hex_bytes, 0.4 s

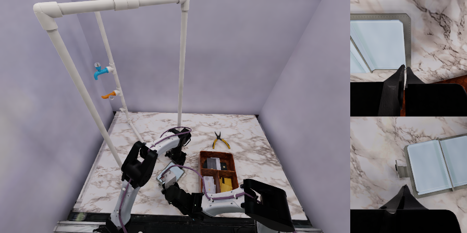R -38 786 270, -55 49 67, 77 -1 64, 0. L 36 805 398, -2 100 -1, 64 2 77, 0. Camera 834, 1 71 71, 100 -1 0

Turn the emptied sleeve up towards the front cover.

7B27ED82C800800800FFF8077F4888800800800FFF
